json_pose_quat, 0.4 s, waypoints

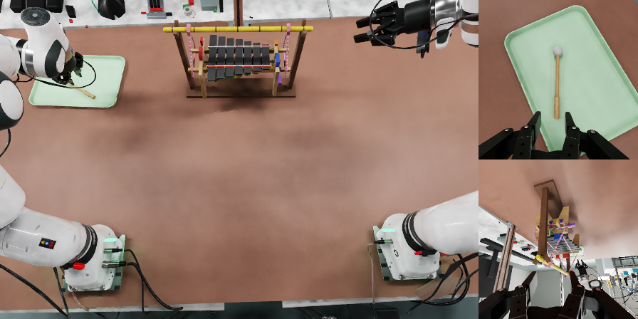R 528 -334 405, 25 80 -54, -95 30 1, 52. L 614 645 135, 16 26 -95, 85 -52 0, 39. Camera -90 16 1039, 36 1 -93, -3 -100 -2
{"right": {"position": [0.528, -0.334, 0.405], "rotation": [0.383, -0.519, 0.709, 0.286], "gripper": 0.052}, "left": {"position": [0.614, 0.645, 0.135], "rotation": [0.077, -0.862, -0.483, -0.136], "gripper": 0.039}}

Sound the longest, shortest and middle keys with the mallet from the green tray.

{"left": {"position": [0.614, 0.644, 0.136], "rotation": [0.074, -0.861, -0.483, -0.138], "gripper": 0.038}}
